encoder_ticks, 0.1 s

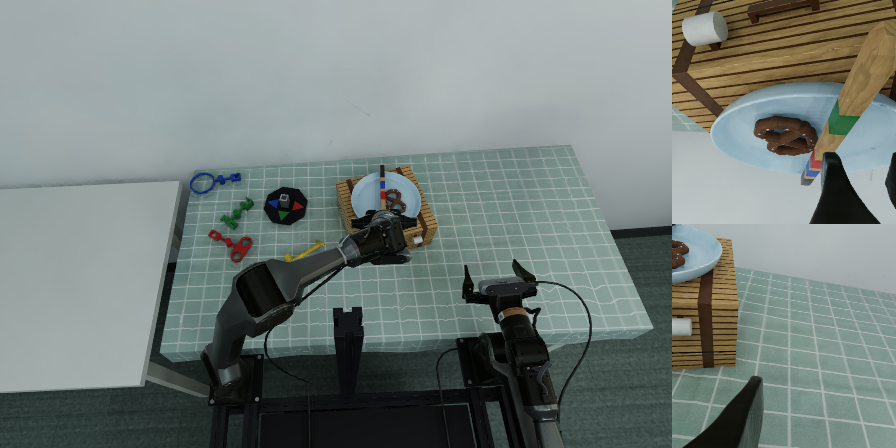R joints 1 1 -1 -10 23 -4, 170 -307 157, 96 -6 -29, -1 -99 17, 100. L joints -62 114 -94 38 56 103, 313 -75 171, 62 -8 -78, 8 100 -4, 28. Camera -155 49 981, 50 -1 -87, -7 -100 -2
2064,2059,2040,1937,2313,1997,100,1344,3340,975,2479,2691,3218,28

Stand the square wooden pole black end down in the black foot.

2064,2059,2040,1937,2313,1997,100,1333,3361,945,2495,2709,3241,28
